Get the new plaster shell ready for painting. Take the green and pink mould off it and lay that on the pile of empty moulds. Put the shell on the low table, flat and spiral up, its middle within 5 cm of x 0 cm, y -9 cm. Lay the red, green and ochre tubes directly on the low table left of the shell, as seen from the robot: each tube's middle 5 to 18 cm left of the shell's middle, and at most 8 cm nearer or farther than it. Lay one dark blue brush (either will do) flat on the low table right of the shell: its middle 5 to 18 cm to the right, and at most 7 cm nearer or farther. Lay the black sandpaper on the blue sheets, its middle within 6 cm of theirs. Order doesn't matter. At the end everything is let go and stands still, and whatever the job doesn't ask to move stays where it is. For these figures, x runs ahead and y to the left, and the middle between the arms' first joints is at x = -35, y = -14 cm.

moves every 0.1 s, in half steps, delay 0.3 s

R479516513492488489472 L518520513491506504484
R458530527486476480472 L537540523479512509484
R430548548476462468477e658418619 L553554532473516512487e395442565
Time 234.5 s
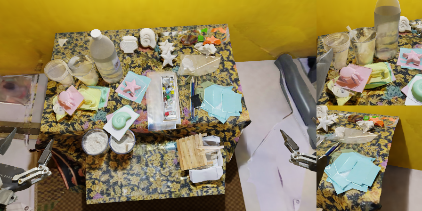C569 R588630289467530590594501534092e613635139 L425620280520523595598503479093e411626123

R416564560471452458491e682372674 L557560537470518513495e379422584
R409572564467446452500 L560570536467520514500
R413572566467446452500 L557568537469518515500
R422574569468448450500e544314761 L557568537469518515500e399368643
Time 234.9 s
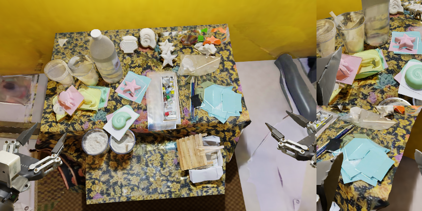C569 R574639297455550574582490557065e632623158 L435631286527541587595505468077e396617135

R450554548477464464500e515360685 L534540521481512510500e431380594
R447570562468454450500e478326738 L525544521480510512500
R442588582461442435500e425292793 L548560529471514511500
R431604601456428420500e358288838 L549574539462518518500e487454665
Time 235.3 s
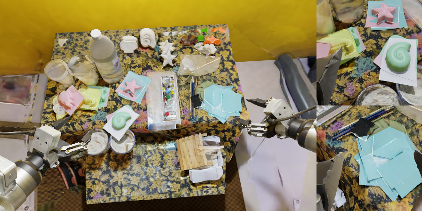C569 R556648305448568552560486579065e647603193 L445642293532559574590507456077e379601157

R438622614457418405500e304284853 L560584548459522520500e498422703
R458630632464410393500e247282847 L568596554451526525500e515376743
R504616631481422395500e258298779 L561616559447526532500e536346766
R550590627497438407500e289330700 L546632565444528542500e559328783
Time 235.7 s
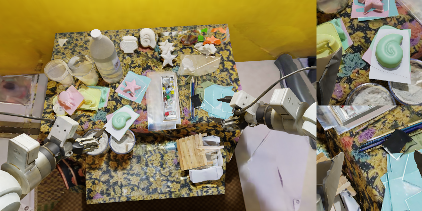C569 R535659308442577527538496593065e637593222 L454649296536568564586502449077e375593174

R572538609507466435500e359378609 L510636563450522548500e567326760
R549498564508494474500 L472632562459516553500e572332727
R521504512 L435598555472508551500e562350663
R503504499 L418558548485500540500e544386598
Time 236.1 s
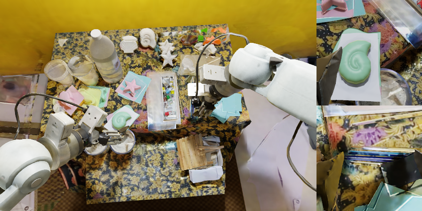C569 R532675323477597504497495600065e612576255 L472661300545576547579490440077e378588197

L436518533497496521500e521440537
L477506508499498506500
L499504497
hold
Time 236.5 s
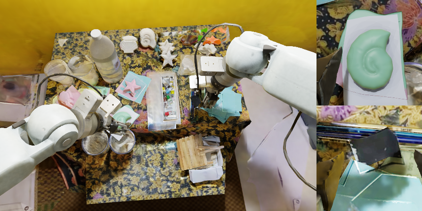C569 R535676325479598504498495600065e607572258 L464673307528589536578501438077e385573218

hold
hold
hold
hold
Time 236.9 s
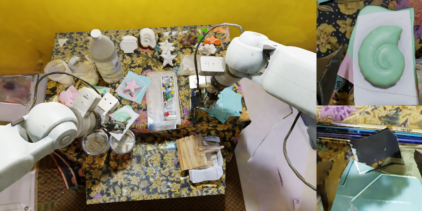C569 R535676325479598504498495600065e607572258 L464673307528589535578500438077e385572219

hold
R502508501 L497508496
R503516504500502500500 L495514493
R503522504 L495522493500498500500
R501522503 L494528494e508480511
R501520503 L496530495e514472517
R501518503e490496506 L495524497
R501514503e490490506 L497518498
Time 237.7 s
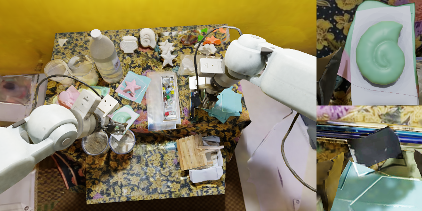C569 R535680325479598504498495600065e607573258 L464677306528589536579500439077e386571219

R503508504 L500514500
R503504504 L500510500e509482512
R503502502 L497506501e508480509
R503502502
